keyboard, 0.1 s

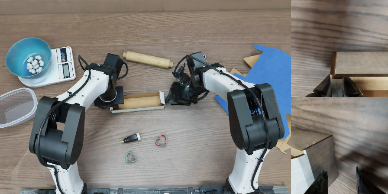R 83 879 316, -59 80 -8, 81 59 1, 28. L -139 875 302, -3 100 -2, 99 3 10, 8. Camera 900, -1 93 36, 100 1 0

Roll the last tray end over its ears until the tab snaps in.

L> x8
